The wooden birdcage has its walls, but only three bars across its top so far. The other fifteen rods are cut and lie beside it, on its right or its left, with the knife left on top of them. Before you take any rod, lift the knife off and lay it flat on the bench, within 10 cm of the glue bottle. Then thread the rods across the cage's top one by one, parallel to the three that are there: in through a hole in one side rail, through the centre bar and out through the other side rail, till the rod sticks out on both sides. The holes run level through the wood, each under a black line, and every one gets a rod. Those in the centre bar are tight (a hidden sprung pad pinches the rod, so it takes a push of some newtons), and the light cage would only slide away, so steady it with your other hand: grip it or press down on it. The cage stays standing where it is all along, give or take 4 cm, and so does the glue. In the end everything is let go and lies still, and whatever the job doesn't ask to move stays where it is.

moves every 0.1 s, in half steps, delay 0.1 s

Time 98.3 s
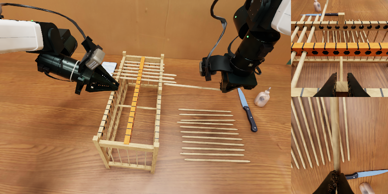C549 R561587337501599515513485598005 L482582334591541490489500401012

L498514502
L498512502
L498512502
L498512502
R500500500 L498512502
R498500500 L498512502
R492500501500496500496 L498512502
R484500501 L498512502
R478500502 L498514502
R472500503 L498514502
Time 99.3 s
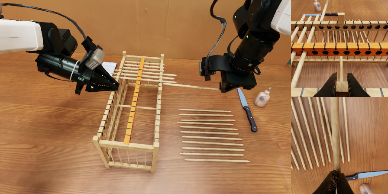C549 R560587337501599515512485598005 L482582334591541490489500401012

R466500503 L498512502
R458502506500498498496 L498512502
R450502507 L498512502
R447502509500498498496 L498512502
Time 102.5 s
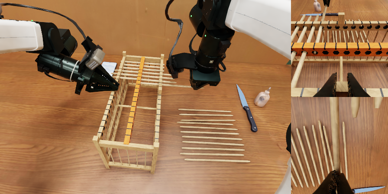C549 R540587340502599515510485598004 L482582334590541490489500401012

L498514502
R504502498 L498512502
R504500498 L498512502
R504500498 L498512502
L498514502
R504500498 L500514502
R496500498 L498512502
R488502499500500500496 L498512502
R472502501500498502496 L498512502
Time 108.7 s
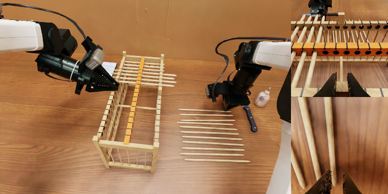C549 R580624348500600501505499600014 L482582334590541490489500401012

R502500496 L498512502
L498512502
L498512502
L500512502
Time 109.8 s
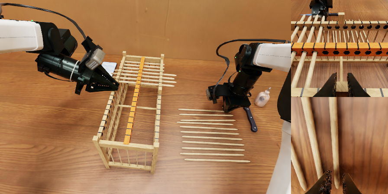C549 R580626347500600500505500600014 L482582334590541490489500401012

R500512498 L498512502
L498512502
L500512502
L498514502
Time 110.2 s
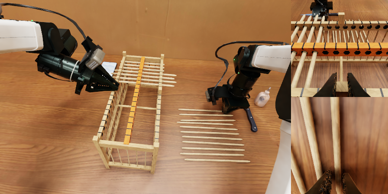C549 R580628347500600499505501600014 L482582334590541490489500401012

L498512502
L500514502
R502498504 L498512502
R502498504 L498514502
R502498504 L498514502
R502498504 L498512502
R502498504 L498512502
L498514502
L498514502
L498514502
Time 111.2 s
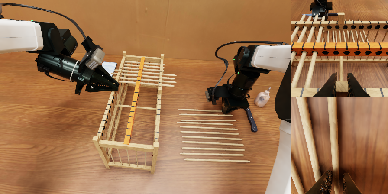C549 R580628347500600499505501600014 L482582334590541490489500401012

L498512502
R502498500500500500486 L500512502
R500498500500500500486 L498514502
L498512502
L498512502
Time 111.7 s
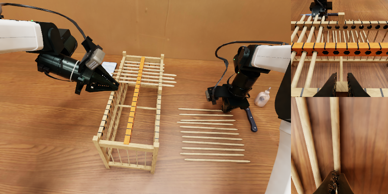C549 R580628348500600499505501600005 L482582334590542490489500401012

L498512502
R503478506506500499496 L498512502
R503458512512500497496 L500512502
R505436516518500496496 L500512502
R506412520524500494496 L498512502
R498390500522502494496 L498514502
R488382477514502497496 L498512502
R477376450506504499496 L498512502
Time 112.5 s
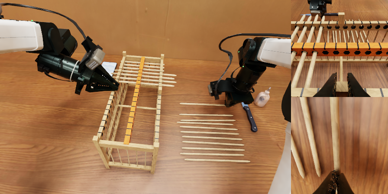C549 R580614346501600505505495600005 L482582334590542490489500401012

R474378436504506502496 L498512502
R472376432504508502496 L498514502
R467376429504510502496 L498512502
R457400446506508501496 L500512502
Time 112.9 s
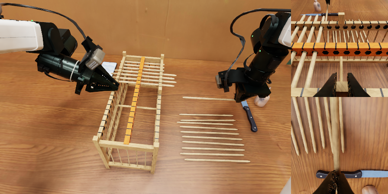C549 R578597336501600502507497600005 L482582334590542490489500401012

R447420469512506501496 L498512502
R441446489514504501496 L498512502
R443466495512506501496 L498512502
R449478495510506501496 L498512502
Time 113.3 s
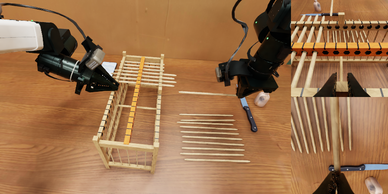C549 R570588334501600507508493599005 L482582334590542490489500401012

R463486491506506501496 L498512502
R469488491506506501496 L500512502
R473488492506506499496 L498512502
R471488493508506499496 L498512502
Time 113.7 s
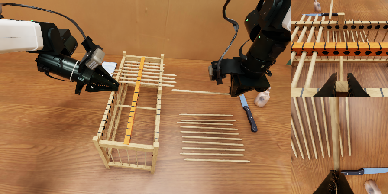C549 R566588334501600507509492599005 L482582334590542490489500401012

R475488492508504499496 L500512502
R477488492508504499496 L498514502
R477488492506504499496 L498512502
R473488494506504499496 L500514502
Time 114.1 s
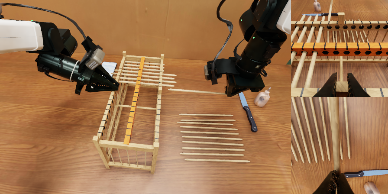C549 R564588334502600509510491599005 L482582334590542490489500401012

R477488492506504501496 L500512502
R485488491506504501496 L498512502
R489488491506504501496 L498514502
R489488491506502499496 L498512502
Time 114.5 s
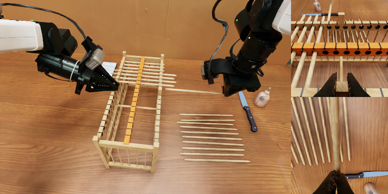C549 R562588334502600509511491599005 L482582334590542490489500401012

R489488491506502499496 L498512502
R489488491506502499496 L500512502
R491488495 L498512502
R496494496 L498514502
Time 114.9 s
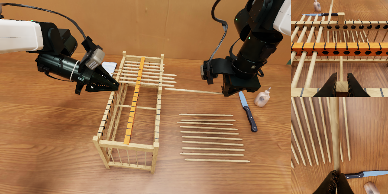C549 R561586333502599511512489599005 L482582334590542490489500401012

L500512502
L498512502
L498514502
L498514502
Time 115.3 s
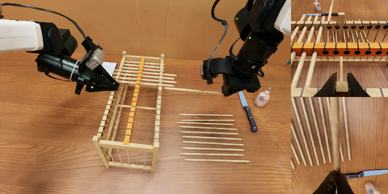C549 R561587333502599511512488599004 L482582334590542490489500401012

L500512502
L500512502
R498500500 L498514502
R494500501500498500496 L498514502
R488500501500496500496 L500512502
R482500502500494500496 L500512502
R480500502 L498512502
R478500502500500500496 L498512502
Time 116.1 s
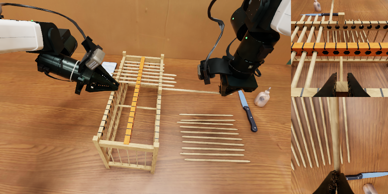C549 R558586333502599512509488599005 L482582334590542490489500401012

R472500503 L498512502
R464502503 L500512502
R456504506 L500514502
R455504508 L498512502
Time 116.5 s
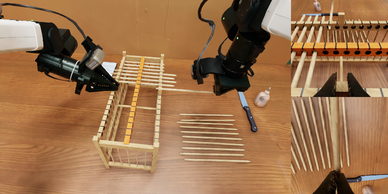C549 R553586333503599512510488599005 L482582334590542490489500401012

R453506508 L498514502
R455506510 L498512502
R465506509 L500514502
R469506511 L500512502
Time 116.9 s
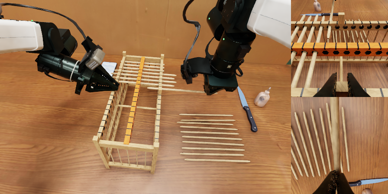C549 R547586334504599513511486598005 L482582334590542490489500401012

R469506511 L498512502
R467506513 L498512502
R475506512 L498512502
R477506512 L500514502
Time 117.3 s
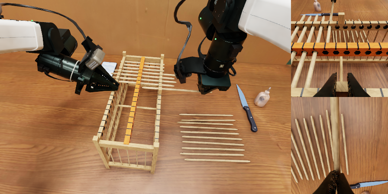C549 R544586334504599514510486598005 L482582334590542490489500401012

R477506512 L500512502
R475506512 L500514502
R475506510 L498512502
R481506510 L498512502
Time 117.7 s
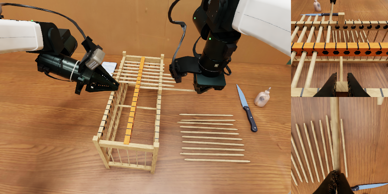C549 R541586335504599514510486598005 L482582334590542490489500401012

R487506509 L500512502
R489506509 L500514502
R491506509 L498512502
R491506509 L498514502
R491506509 L498512502
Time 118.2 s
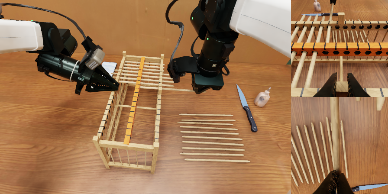C549 R541586335504599513510486599005 L482582334590542490489500401012

R491506507 L500512502
R492506505 L500514502
R492506505 L498512502
R494506503 L498512502
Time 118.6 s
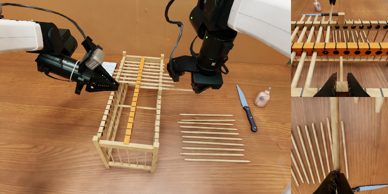C549 R540586335504599512510488599005 L482582334590542490489500401012

R494504503 L498512502
R494504503 L498514502
R496504500 L498512502
L500514502
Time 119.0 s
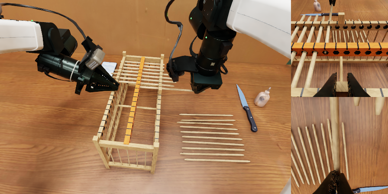C549 R540587335503599511510488599004 L482582334590542490489500401012

L500512502
L498512502
R492502501 L498512502
R484502499500500502496 L500512502
R472500501 L500512502
R462500501500498504496 L498512502
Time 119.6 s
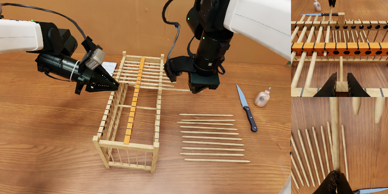C549 R537587335502599512510488599005 L482582334590542490489500401012

R454498504 L498512502
R454496504 L500512502
R452496504 L500512502
R454496502 L498512502
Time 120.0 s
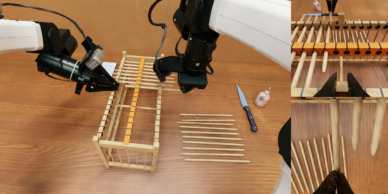C549 R530588336501599512509488599005 L482582334590542490489500401012

R452494504 L498512502
R452496504 L500514502
R452496504 L498512502
R450496505 L498512502
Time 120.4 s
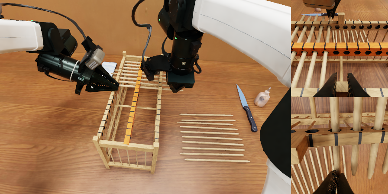C549 R522588337502599512509488599005 L482582334590542490489500401012

R456496506 L498512502
R466496505 L500512502
R482496504 L500514502
R490496503 L498512502
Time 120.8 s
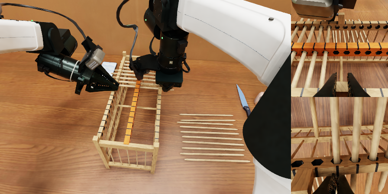C549 R517588337502599512510488599005 L482582334590542490489500401012

R508496501500500502514 L498512502
R522494500500500500510 L500512502
R552494495500500500506 L500512502
R579496487498498498500 L498512502
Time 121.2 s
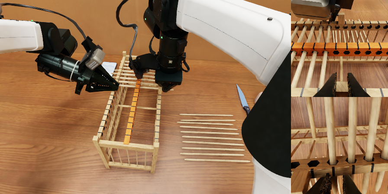C549 R517588338501599513510487599014 L482582334590542490489500401012

R593494484495498494500 L498512502
R615504486495496488500 L498512502
R620510493499494488500 L500512502
R616508497501492490500 L500512502
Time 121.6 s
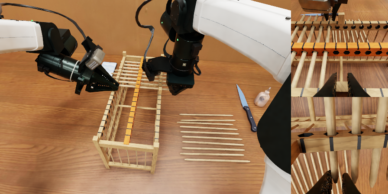C549 R528592337499600508512492599013 L482582334590542490489500401012

R610508500503490492500 L498512502
R606512498501490492500 L498512502
R602514495499488492500 L498512502
R598516495497488494500 L498512502
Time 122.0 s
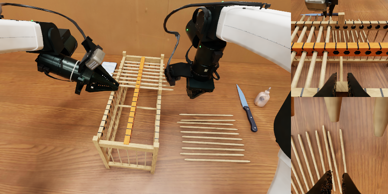C549 R543597340501600507511493599013 L482582334590542490489500401012

R598522495498488496500 L498512502
R596530495496488496500 L498512502
R596538491492488497500 L498512502
R592544492490486497500 L498512502
